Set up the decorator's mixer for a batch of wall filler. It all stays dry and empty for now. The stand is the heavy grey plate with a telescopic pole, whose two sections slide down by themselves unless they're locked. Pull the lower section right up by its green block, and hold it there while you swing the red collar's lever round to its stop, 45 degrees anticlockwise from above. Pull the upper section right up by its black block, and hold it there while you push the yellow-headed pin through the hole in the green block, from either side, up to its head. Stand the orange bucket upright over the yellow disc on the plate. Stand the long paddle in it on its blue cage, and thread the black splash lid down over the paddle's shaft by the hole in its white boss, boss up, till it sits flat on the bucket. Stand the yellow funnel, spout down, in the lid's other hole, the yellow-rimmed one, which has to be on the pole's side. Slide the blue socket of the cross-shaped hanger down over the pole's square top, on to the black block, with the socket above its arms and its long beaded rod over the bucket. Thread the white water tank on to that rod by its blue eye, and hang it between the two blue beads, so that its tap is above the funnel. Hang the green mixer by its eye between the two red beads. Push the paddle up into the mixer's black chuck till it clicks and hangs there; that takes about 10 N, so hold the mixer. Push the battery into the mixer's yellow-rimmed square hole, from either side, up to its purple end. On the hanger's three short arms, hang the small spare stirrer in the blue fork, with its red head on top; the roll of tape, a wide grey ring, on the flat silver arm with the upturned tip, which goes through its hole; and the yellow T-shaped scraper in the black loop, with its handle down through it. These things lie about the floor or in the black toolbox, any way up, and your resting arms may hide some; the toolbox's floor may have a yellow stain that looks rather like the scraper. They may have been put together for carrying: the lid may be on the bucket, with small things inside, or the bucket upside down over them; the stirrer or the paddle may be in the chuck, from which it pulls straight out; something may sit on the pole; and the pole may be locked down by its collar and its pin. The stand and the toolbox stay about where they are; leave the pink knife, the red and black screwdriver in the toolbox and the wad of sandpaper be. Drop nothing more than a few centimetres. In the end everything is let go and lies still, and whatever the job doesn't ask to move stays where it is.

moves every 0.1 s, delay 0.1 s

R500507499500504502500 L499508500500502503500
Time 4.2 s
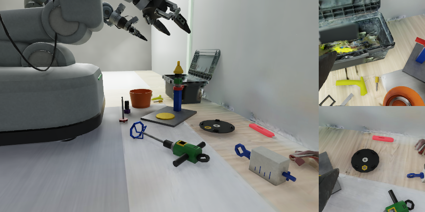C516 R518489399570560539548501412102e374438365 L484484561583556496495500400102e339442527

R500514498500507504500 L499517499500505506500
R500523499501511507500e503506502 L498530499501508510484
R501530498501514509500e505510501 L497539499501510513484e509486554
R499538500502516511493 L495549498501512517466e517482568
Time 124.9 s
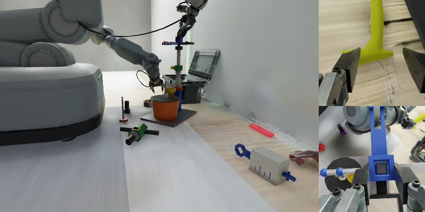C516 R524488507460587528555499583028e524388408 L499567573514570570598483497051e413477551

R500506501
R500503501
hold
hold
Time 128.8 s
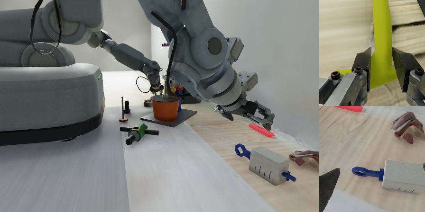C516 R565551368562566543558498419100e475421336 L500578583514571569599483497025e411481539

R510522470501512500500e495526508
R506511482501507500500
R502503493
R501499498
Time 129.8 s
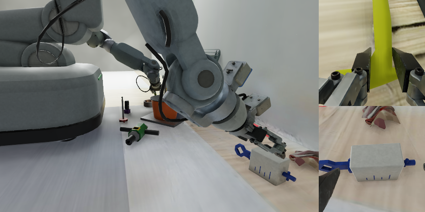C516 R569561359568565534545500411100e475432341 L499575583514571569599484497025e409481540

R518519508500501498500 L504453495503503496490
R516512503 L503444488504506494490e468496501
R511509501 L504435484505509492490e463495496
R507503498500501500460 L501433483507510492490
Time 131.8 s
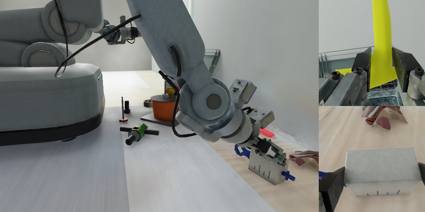C516 R576568364570563534544500410083e478443349 L508469549598493517518517403025e369432581

L505472475518521497490
L504474475519521498490
L504475474519521498490
L505477473519521497490e612407528
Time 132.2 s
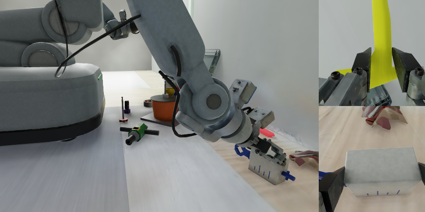C516 R576568364570563534544500410083e478443349 L510457540598489484490543410025e385408594

L505482468520522498490e598419507
L504487474522520498490
L505485478521518496490
L506485478521518496490
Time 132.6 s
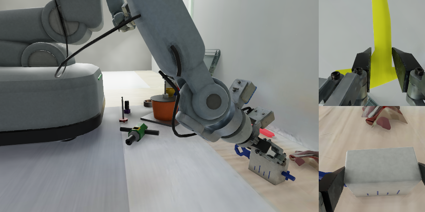C516 R576568364570563534544500410083e478443349 L512450527588494453469567433025e419376598

L506486477522518496490
L507488478522517495490
L507490479522517494490
L509491480522517493490
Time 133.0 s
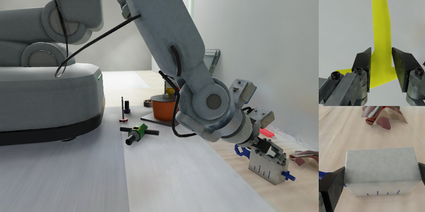C516 R576568364570563534544500410083e478443349 L514446517573508432460585466025e429358590

L510492480523516492490e507470480
Re495502499 L510493480523515492490e506473480
Re495502499 L510492480522515491490
L510495481522515490490
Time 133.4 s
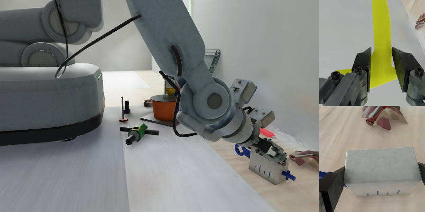C516 R576568364570563534544500410083e477444348 L517444508557526422465594506025e433346581

L511498483522515490490
R499502500 L511501485523514489490
L513503487523514488490
L512505486522514489490e509485479
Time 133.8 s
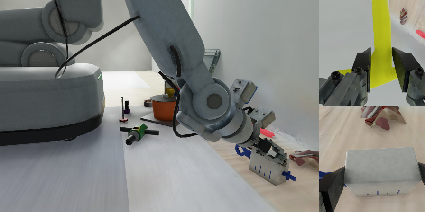C516 R576568363570563534544499410083e477444348 L520446502546545423484589542025e438337571

R499500502 L512505487522513488490e508486479
R499500502 L512505488521513487490
L511507488521513487490
L512511492521511486490
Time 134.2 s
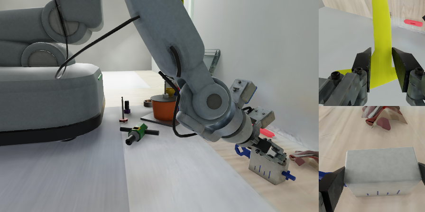C516 R576568364570563534544500410083e477444348 L525449498541561432509571569025e443331561

L512514494521511485490
L510516496521511485490
L509517496521511485490e514497483
L509518497520510486490e514501487
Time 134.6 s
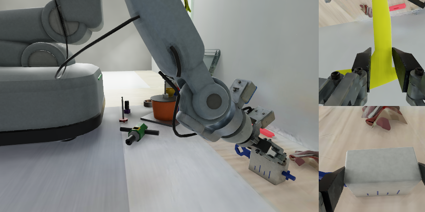C516 R576568364570563534544500410083e477444348 L531455497547570447535541584025e449327550

L509517495519510486490
L507516496517509488490
L505514496515508490490e515506494
L503511498511505493490e509509509
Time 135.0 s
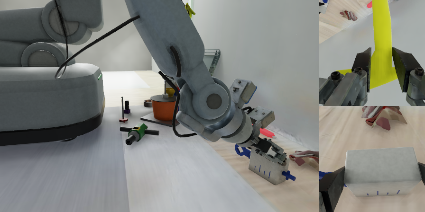C516 R576568364570563534544500410083e477444348 L536462497556573460552508585025e455327542

L502507496506503495490
L500504497502502498490
L498502498e501502504
Le499502506
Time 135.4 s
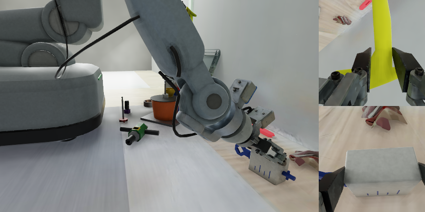C516 R576568364570563534544500410083e477444348 L537464496559572463555498583025e458329543

hold
hold
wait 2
R500487500
R500473500
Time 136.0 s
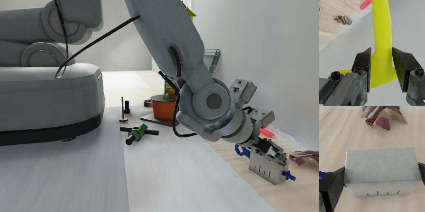C516 R576568364569563534544500410083e476442347 L537464496558572463555498583025e458329545

R497462508503499502490
R491460520506497505490
R480464538511495509490
R472467550516493513490
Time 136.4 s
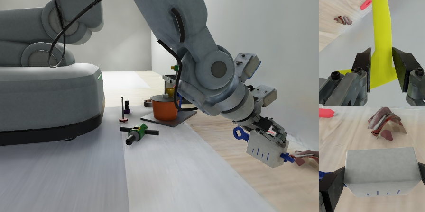C516 R572554366565566538545506411083e473430338 L537464496558572463555498583025e458329545

R467470557518493515490e487482487
R467470555518494515490e487487490
R465472555518494514490
R464474555518493514490
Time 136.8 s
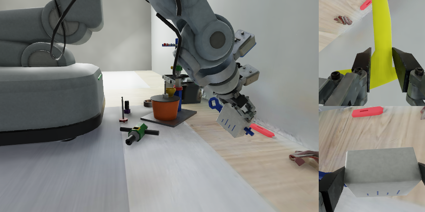C516 R558544387546566559548537421083e469422333 L537464496558572463555498583025e458329545

R463477555518493515490
R465477554517493515490
R465478555517493515490
R465479557517494514490e499514504
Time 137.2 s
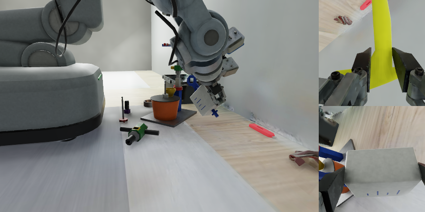C516 R542535409525557578543566438083e469421333 L537464496558572463555498583025e458329545

R464480557517494514490e498519506
R463480556518494515490
R465481557518493516490
R466482557517493515490
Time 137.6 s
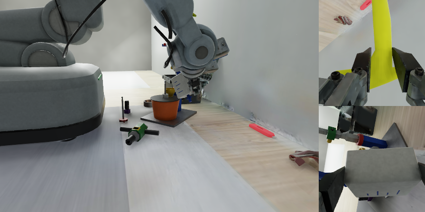C516 R526527432506540592531586461083e469428336 L537464496558572463555498583025e458329545

R469483556517494515490
R469484555517494515490
R472486553516494515490e505535524
R476486551515494514490e505534526
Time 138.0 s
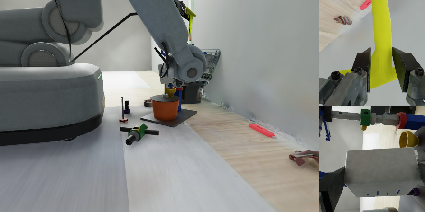C516 R513520455490516598513598485083e473439343 L537464496558572463555498583025e458329545

R485487540512496511490
R490489531509497508490
R495496515505499504490
R499498506
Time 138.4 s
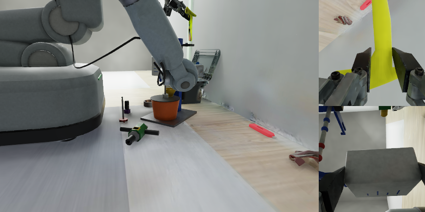C516 R506516471483499599500600501083e475449352 L537464496558572463555498583025e458329545

R502500499
hold
hold
hold
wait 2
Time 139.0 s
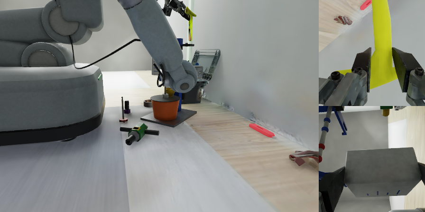C516 R506516471483498599499600502083e475450352 L537464496558572463555498583025e458329545

hold
L498502501501502500490
L496504502501503500490
L496505503501503500490e498507516
L496505503501504500490e497508520
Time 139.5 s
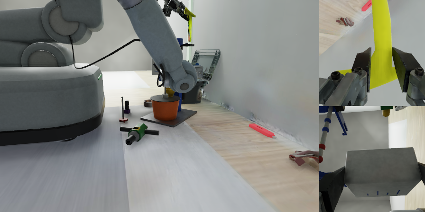C516 R506516471484498599499600502083e475450352 L535465496557573462558497581025e458329545

L496504502501503500490
L497503502501503501490
L498503503e498503507
L501501503e499503507
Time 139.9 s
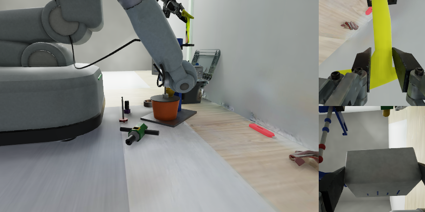C516 R506516471484498599499600502083e475450353 L533467496555574460562496578025e457331550

hold
hold
hold
hold
hold
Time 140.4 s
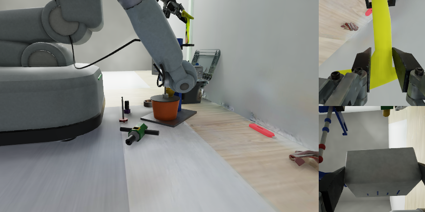C516 R506516471484498599499600502083e475450353 L534467497554574460562496578025e457332551

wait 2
L502501499
L504501498
L504501499
L502503499e502507509
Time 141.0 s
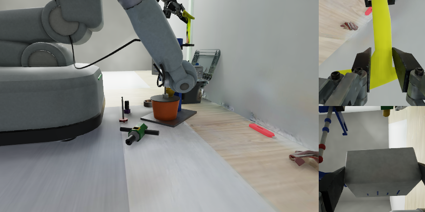C516 R506516471484498599499600502083e475450353 L535467497555574460562496578025e458333552

L500506500e503508510
L500506499
L500506499
L500506499
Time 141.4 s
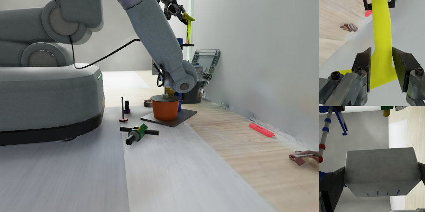C516 R506516471484498599499600502083e475450353 L535470497554574461562496578025e459335554

L500506499
L500506500e504507506
L501506500e504508507
L500506500
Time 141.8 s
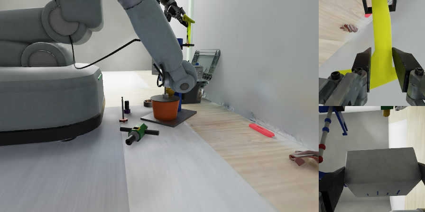C516 R506516471484498599499600502083e475450353 L535472496555574460562496578025e461337555

L500506499
L500506500
L500506500
L500506500
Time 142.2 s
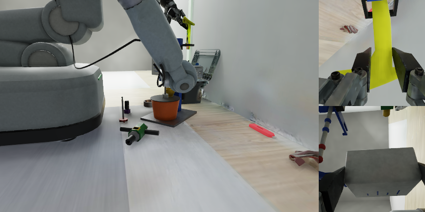C516 R506516471484498599499600502083e475450353 L535474496554574460562496578025e463339556

L500506500
L500506500
L500507500e504507504
L500507501e504508505
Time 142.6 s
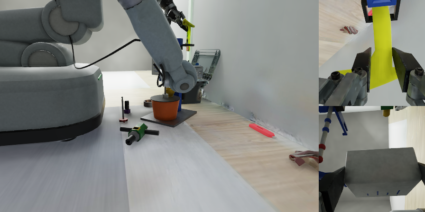C516 R506516471484498599499600502083e475450353 L535477496555574460562496578025e464341556

L500506500
L500506500
L501506499
L500506500
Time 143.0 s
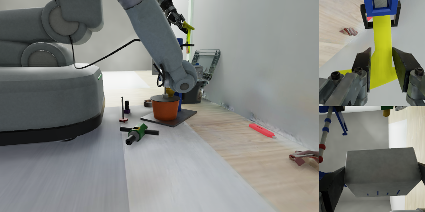C516 R506516471484498599499600502083e475450353 L535479497554574461562496578025e466343557

L500506500
L500506500
L500506500
L500506500
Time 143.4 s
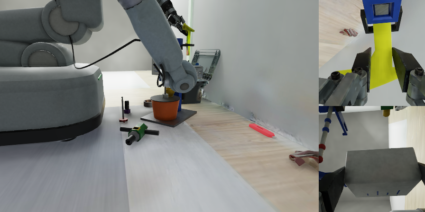C516 R506516471484498599499600502083e475450353 L535482496554574460562496578025e468345557

L500507500
L500507500e504508504
L500507501e504508505
L500506500
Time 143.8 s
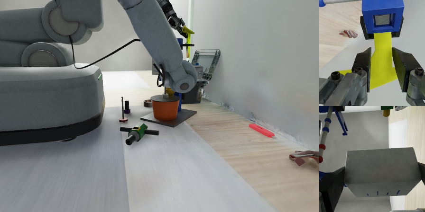C516 R506516471484498599499600502083e475450353 L535484496554574460562496578025e470347557

L500506500
L500506499
L500506499
L500506499
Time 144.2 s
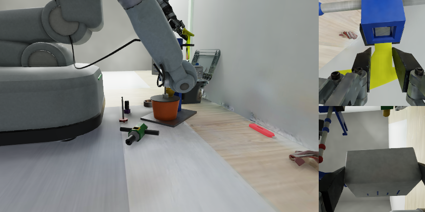C516 R506516471484498599499600502083e475450353 L535487497554574461562496578025e471349558

L501503500
hold
hold
hold
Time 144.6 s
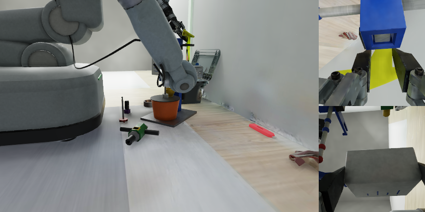C516 R506516471484498599499600502083e475450352 L535488497555574461562496578025e472350558

hold
R502499502499501500490
R504499503
R504498504498501499490
R504499503e507492498
R504497503500501499490e509492500
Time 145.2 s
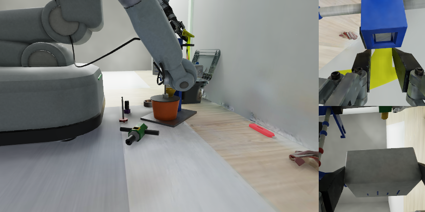C516 R508516473485500599499600500083e476450352 L535488496555574460562496578025e472350558

R502500503
R502500504499501499490
R502500503
R501499503
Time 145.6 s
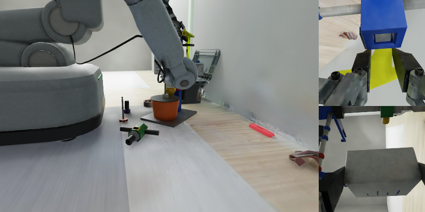C516 R509515474486501599501600500083e478448353 L535488496555574460562496578025e472350558

R503500504e510496504
R504500505e512495505
R501501503
R502501503
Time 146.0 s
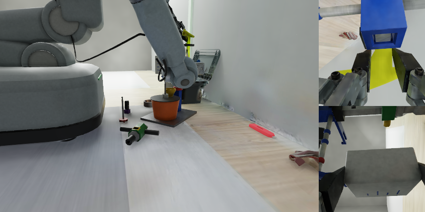C516 R510515476487501599501600499083e481447353 L535488496555574460562496578025e472350558

R503500504
R503500505
R502501503
R503500503e509496504
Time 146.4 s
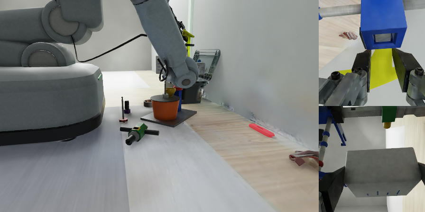C516 R511515477487501599501600500083e482447355 L535488496555574460562496578025e472350558

R504500504e511495505
R502501505
R501501503
hold
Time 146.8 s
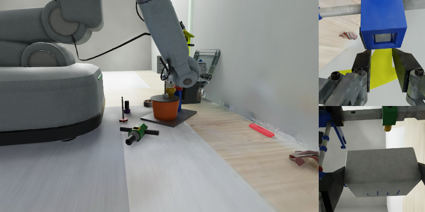C516 R512515479487501599501600500083e484447356 L535488496555574460562496578025e472350558

hold
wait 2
R504501506 L500502500
R508501513 L500504500
R510500517 L499504500500500499526
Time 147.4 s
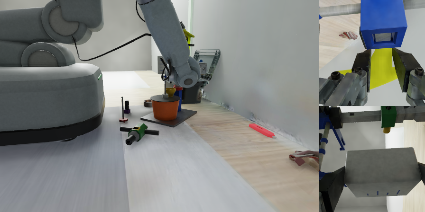C516 R513516480487501599501600499083e485447357 L535488496555574460562496578025e472350558

R512499516 L499502500500500499526
R513499515 L498502500500500500523
R512499515e513500514 L498501500500500501507
R511500514e514499514 L495504502
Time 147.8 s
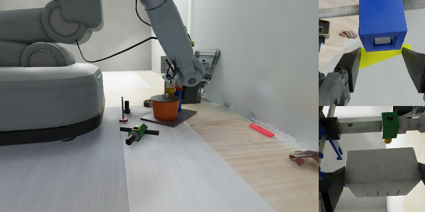C516 R517516487487501599501600499083e488449362 L535488496555573460562495578049e473351558

R507502512 L493505505
R505504507 L490501507
R503506504 L487496509
R501505501 L483484512
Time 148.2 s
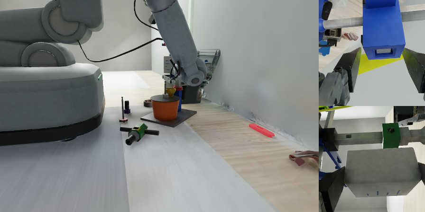C516 R520516491487501599501600499083e491449366 L533489498555573460563496578049e471350559

R499502500 L479475515
R498501499e507494503 L478473518e460477516
R498500499e509493503 L478474520500498500500e458478515
L483483536501493501500
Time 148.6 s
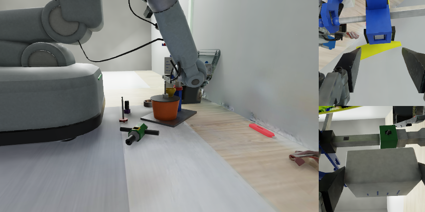C516 R521517491487501599501600499083e493449367 L525479504555573460562496578049e459342564

L486492549502490502500
L489500565503486502500
L490503571503484502500
L486507574503482503500e466501518
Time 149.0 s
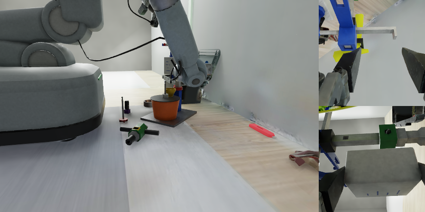C516 R521517491487501599501600499083e494448368 L520476525559575471550494587049e445338569

Re507496504 L484508574502481503500e466503518
Re508495504 L476511570500481503500
L469514567499480503500
L460521560497479505500
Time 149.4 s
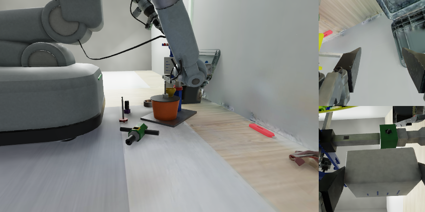C516 R521517491487501599501600499083e495447368 L513480554561578488526495596049e433338575

L455526554496479506500
L450533543494480506500
L447539534492480507500
Re506496504 L445547516490482509500
